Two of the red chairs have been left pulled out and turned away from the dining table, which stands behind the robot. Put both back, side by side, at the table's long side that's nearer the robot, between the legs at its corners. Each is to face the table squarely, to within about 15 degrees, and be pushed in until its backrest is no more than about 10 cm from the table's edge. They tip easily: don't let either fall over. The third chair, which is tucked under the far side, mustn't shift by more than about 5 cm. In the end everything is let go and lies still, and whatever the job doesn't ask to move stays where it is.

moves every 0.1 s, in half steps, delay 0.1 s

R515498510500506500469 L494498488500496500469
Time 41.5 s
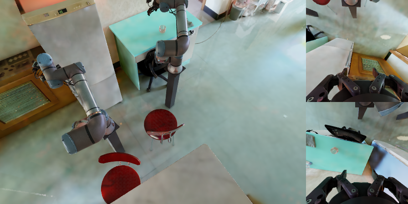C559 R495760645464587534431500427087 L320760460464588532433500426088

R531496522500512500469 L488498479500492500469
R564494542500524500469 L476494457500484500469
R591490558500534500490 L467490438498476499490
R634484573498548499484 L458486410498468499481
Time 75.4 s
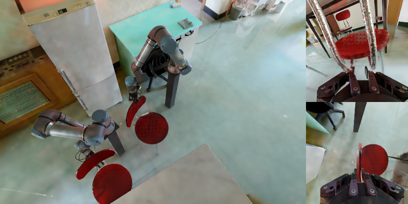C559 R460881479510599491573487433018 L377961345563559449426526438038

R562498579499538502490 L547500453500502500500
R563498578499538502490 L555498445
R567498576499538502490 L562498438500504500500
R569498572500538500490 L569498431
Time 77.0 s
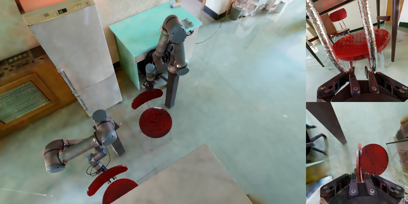C559 R497881510503599488522487403019 L407961312560559446423526442038

R513510526500510500538 L575498416498504499500
R505508518500504500537 L575498416
R500506510500502500537 L575498416498504499500
R501504506500500500536 L575498416
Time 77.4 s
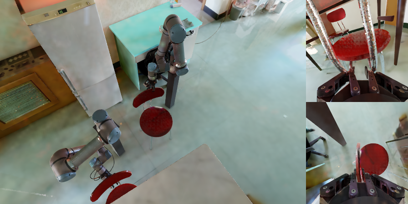C559 R499882513502599487516487402024 L416961302559559445422526444038

R503504502500500500528 L571496418
R503504502500500500513 L569496421500504500500
R502504501 L559498432
L550498442
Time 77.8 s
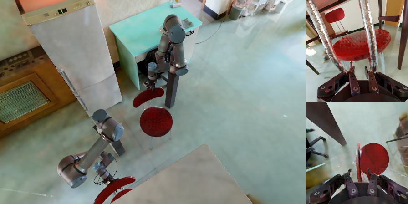C559 R499882514501599487516487402056 L424961292559558444421526445038

L533498460
L521498473
L511498484
L504498491
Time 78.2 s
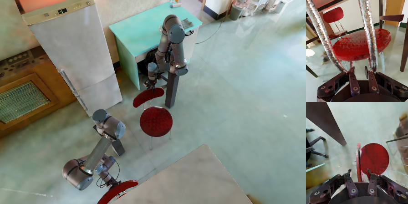C559 R499883514502599487516487402056 L429961287558559444420527446038

L502498494
L501498496
L498498496
L498498496
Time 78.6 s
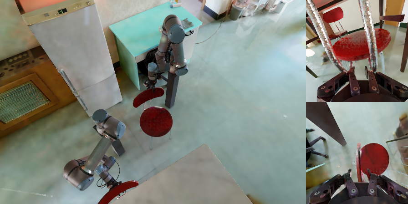C559 R499883514502599487516487402056 L429961286558559444420527446038

L499498497
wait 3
R501482503 L491494513
R499464504 L483488527
R499432509 L469476549
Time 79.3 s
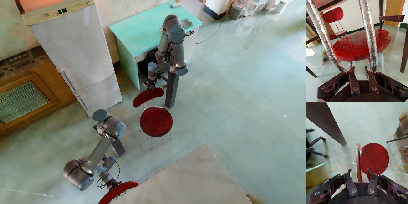C559 R499882514502599487516487402056 L429961286558559443420526445038

R495404514499502497500 L458466571
R479404534499516484500 L451438581501500498540
R462410551498532472500 L449414588501500498540
R444436571496550456500 L449382588501500498540
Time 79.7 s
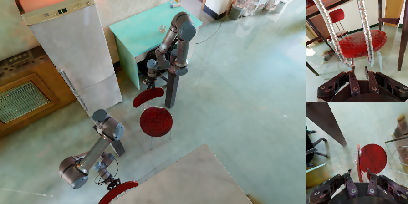C559 R499874515502599487515487402056 L425958292558559443420526445038

R428460584495562443500 L449360588500500500540
R421490586496572436460 L453358582498502499539
R418512584495578431460 L459364574498502499523
R426564561494580428460 L468388560501502498510
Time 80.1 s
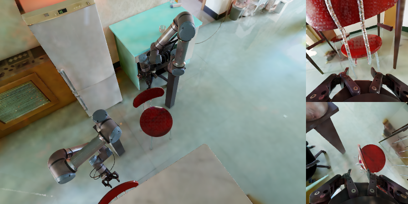C559 R490867524520596483488486402056 L418942303558559443420526445078

R436608536494580428490 L476410549501500498510
R448652512494580428470 L484440533
R457682495496578429485 L492462522
R464700482495576431500 L496480512
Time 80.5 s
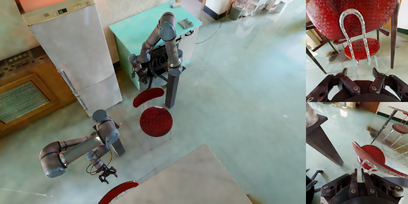C559 R482877530540587471453492412016 L414930309558558443420526446088

R467710477496576432500 L500490507
R479714471496568439500 L499496504
R488716468496560446500
R501716464497550454500
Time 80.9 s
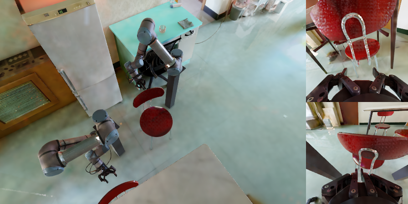C559 R477901527551573455428508431012 L414928310558558443420526445088

R510714461497542462500
R515696464497534469500
R517678465498528474500
R515642471499522480500
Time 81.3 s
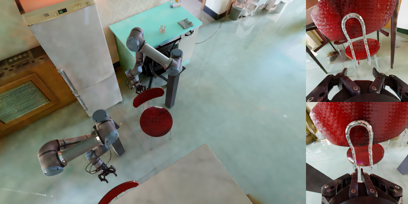C559 R477923524553564445419519444012 L414928310558558444420527446088

R513612477499518484500
R510576485500512490500
R508546491499508494500
R506526495
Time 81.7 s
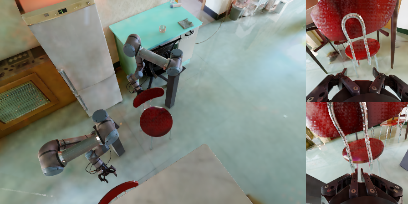C559 R479940521553560440416525451012 L414928310558558444420527446088

R504514498
R503508499
R503504499
hold
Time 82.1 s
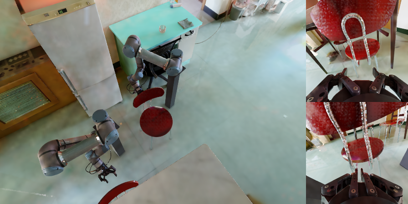C559 R479943520553559439416526453012 L414928310558559443420527446088

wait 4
R501512498
R502526497
R505552493
R506572492
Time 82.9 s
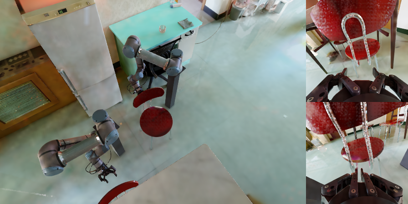C559 R480944520553559439416526453012 L414928310558558443420527446088

R510588485500502500500
R514598480
R521586466
R526570452
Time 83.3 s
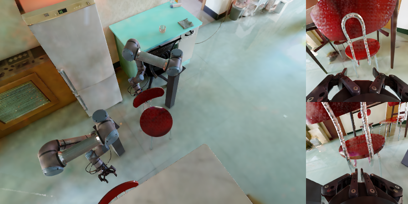C559 R481954518552559438416526453012 L414928310558558443420527446088

R528550446500502500525
R530534443500500500525
R526520448500500500525
R524512451500500500525
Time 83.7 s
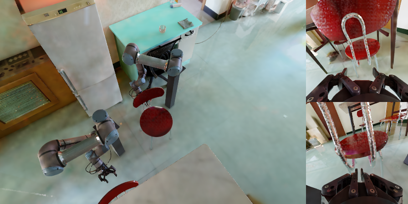C559 R484961512552559438415526454019 L414928310558558444420527446088

R525506457500502500511
R530502460
R537500465500504500500
R541500465500506500500
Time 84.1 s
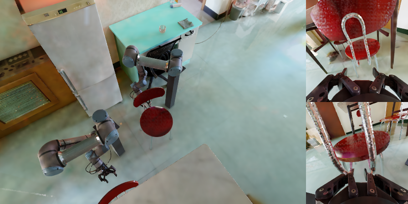C559 R486962508551559438415526454037 L414928310558558444420527446088

R551500462500508500500
R557500457500510500500
R564500450500512500500
R572498445499512497500
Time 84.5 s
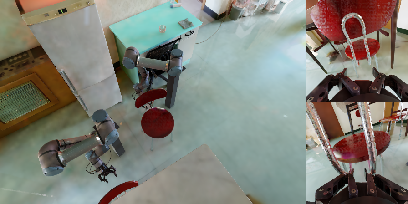C559 R491962504550559437414526457037 L414928310558558444420527446088

R577498439499514497500
R580498434498514499500
R581498429500514500500
R582498428500514500500
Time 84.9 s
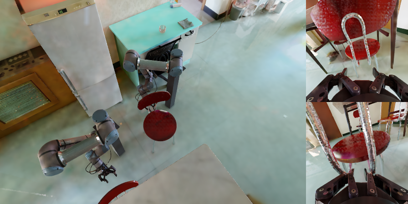C559 R500962496546559434411526462037 L414928310558558444420527446088

R580498424500514500500
R578498423500514500500
R575498420500514500500
R573498419500514500500
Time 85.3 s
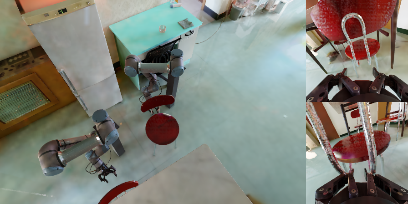C559 R509962487542559431409526467037 L414928310558558444420527446088

R500500500500500500500
hold
R495498511
R491498513
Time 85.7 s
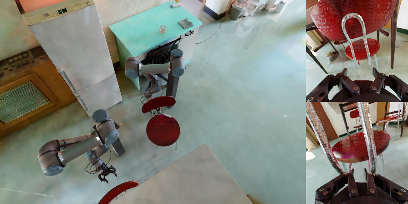C559 R511962485541559431409526469037 L414928310558558444420527446088

R492498509
R494500505
hold
hold
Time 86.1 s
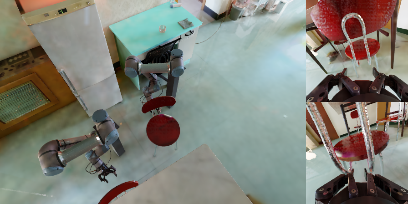C559 R510962487542559431409526468037 L414928310558558444420527446088

hold
R502500497
R502500497
R503500495
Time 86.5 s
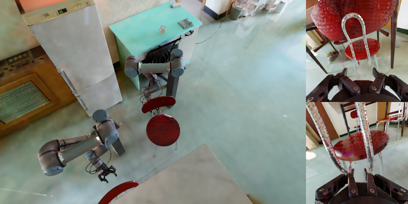C559 R510962487541559431409526468037 L414928310558558444420527446088

R502500497
R504500498
hold
hold
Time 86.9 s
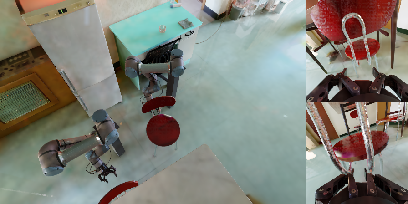C559 R510962487541559431409526468037 L414928310558558444420527446088

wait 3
R507500497
R512502494
R517502490
R520502485
R521500480498500499500
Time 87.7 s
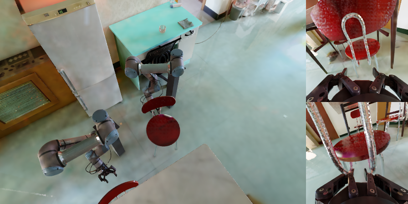C559 R511962486542559431409526468037 L414928310558558444420527446088

R525500478498502499500
R525500474
R526498469498504499500
R529498464500506500500
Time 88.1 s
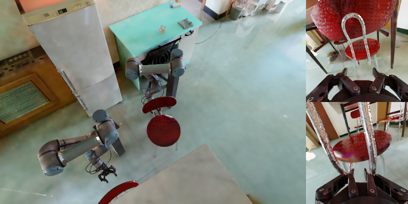C559 R514962484541559430409526468037 L414928310558558444420527446088

R532498461500506500500
R535498456500506500500
R537498453500508500500
R542498446498508499500
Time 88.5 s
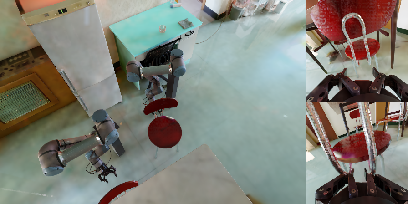C559 R517962479540559430408526470037 L414928310558558444420527446088

R544498440498508499500
R546498434498510499500
R546498430500510500500
R548498427500510500500
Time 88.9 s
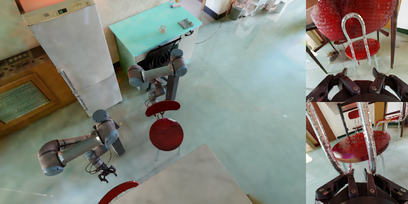C559 R522962474538559428407526473037 L414928310558558444420527446088

R548498424500510500500
R547498421500508500500
R546498420498508499500
R544498416497508501500
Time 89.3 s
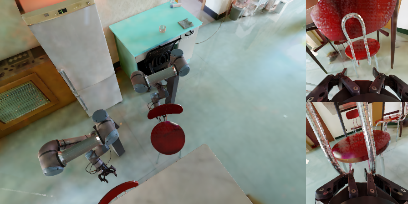C559 R528962464534559427406527478037 L414928310558558444420527446088

R540498414497506501500
R538498414497506501500
R534496412
R531498412
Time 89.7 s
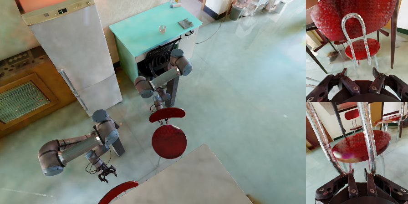C559 R533963454532559426406527480037 L414928310558558444420527446088

R528498410500504500500
R524496409
R519496409
R500500500500500500500
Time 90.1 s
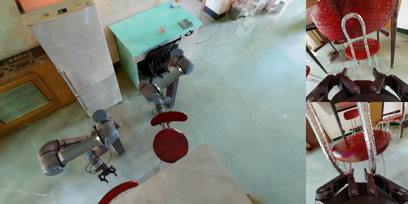C559 R537963446532559426406527481037 L414928310558558444420527446088

R500500500
R497498515
R497498515
R500500510
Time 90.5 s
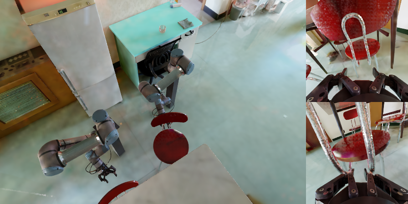C559 R537963445531559426406527481037 L414928310558558444420527446088

R499500504
hold
hold
hold
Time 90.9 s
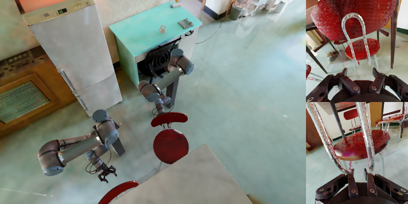C559 R537963446532559426406527481037 L414928310558558444420527446088

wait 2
R505498493
R510498490499498502500
R511496484
R512496479
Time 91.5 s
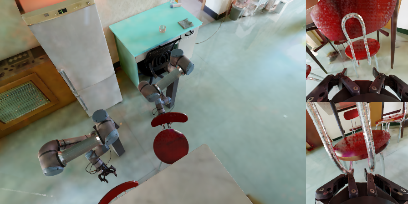C559 R537963445532559426406527481037 L414928310558558444420527446088

R513498475
R513498470
R511498466
R512496462499502502500
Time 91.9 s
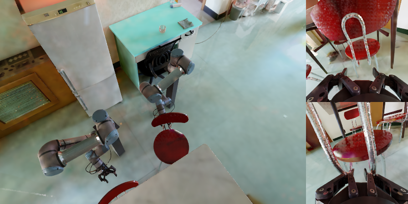C559 R539963443532559426406527481037 L414928310558558444420527446088

R512496457
R513496453
R515496447499504502500
R515496443
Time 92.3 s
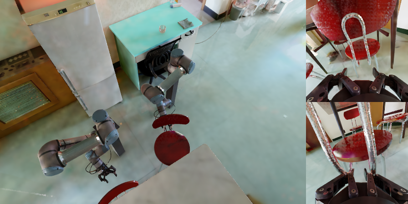C559 R541963438531559426406527481037 L414928310558558444420527446088

R517496434
R516496428
R514494420
R512494416
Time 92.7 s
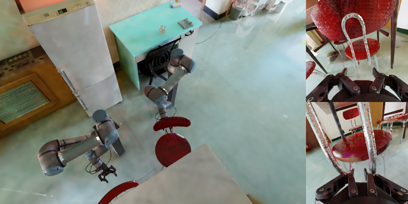C559 R543963431530559425405527483037 L414928310558558444420527446088

R505496411
R502496409
R496496407499496502500
R490496408
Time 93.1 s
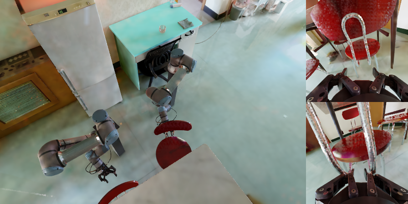C559 R544963422530559425405527483037 L414928310558558444420527446088

R483494408499492502500
R478494409500490500500
R475494410500488500500
R472494410500488500500
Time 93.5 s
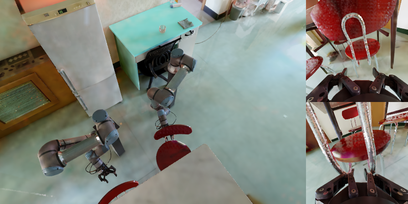C559 R543963411532559426406527480037 L414928310558558444420527446088

R469494411497486501500
R469494411497486501500
R469494411497484501500
R469494411499484502500
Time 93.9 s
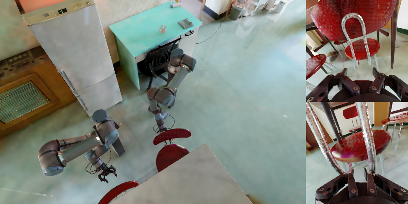C559 R540964401537559428407527475037 L414928310558558444420527446088

R469494411499484502500
R469492411499484502500
R472492410499486502500
R475492410499486502500
